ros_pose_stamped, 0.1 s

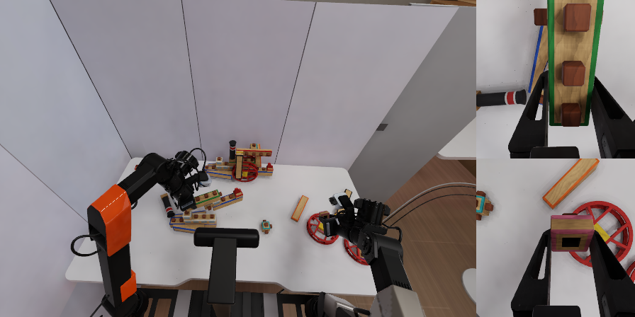R 238 -330 182, 68 18 -71, 25 -97 0, 31. L 280 137 168, 13 -26 -96, -90 -43 -1, 31. Camera -100 -13 808, 70 -1 -72, 3 -100 4
right_pose: {position: {x: 0.2383, y: -0.3301, z: 0.1818}, orientation: {x: -0.916, y: -0.117, z: -0.380, w: 0.048}}
right_gripper: {position: 0.0307}
left_pose: {position: {x: 0.2803, y: 0.1369, z: 0.1685}, orientation: {x: 0.837, y: -0.528, z: 0.126, w: 0.074}}
left_gripper: {position: 0.0314}

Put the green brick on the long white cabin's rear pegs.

right_pose: {position: {x: 0.2383, y: -0.3304, z: 0.1818}, orientation: {x: -0.917, y: -0.117, z: -0.380, w: 0.047}}
right_gripper: {position: 0.0000}
left_pose: {position: {x: 0.2780, y: 0.1106, z: 0.1354}, orientation: {x: 0.794, y: -0.596, z: 0.093, w: 0.074}}
left_gripper: {position: 0.0000}
